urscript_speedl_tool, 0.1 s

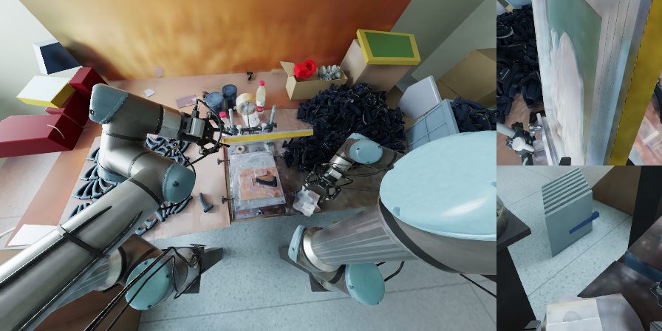R 312 670 184, -46 69 -56, -75 4 66, 82. L -74 401 314, 67 69 26, -22 52 -82, 36. Camera 741, 0 89 46, 100 0 0

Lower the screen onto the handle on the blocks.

speedl(in_tool([-0.005, -0.001, 0.002, 0.00, 0.00, 0.00]), a=5) # right
rq_move(16) # right
speedl(in_tool([0.000, 0.000, 0.000, 0.00, 0.00, 0.00]), a=5) # left
rq_move(151) # left
